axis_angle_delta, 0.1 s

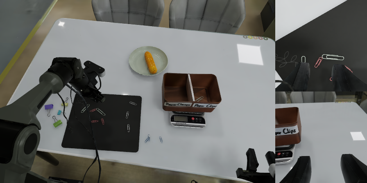R 191 -289 177, 95 0 -32, 1 -100 3, 36. L 336 274 102, 15 -7 -99, -44 -90 0, 26. Camera 4 35 733, 52 9 -85, 18 -98 0

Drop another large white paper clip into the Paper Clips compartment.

right position: 0.0 0.0 0.0; rotation: -0.80 -0.36 0.49 0.1; gripper: 3.6
left position: -2.5 4.9 -5.5; rotation: 0.27 0.95 0.14 10.3; gripper: 2.6
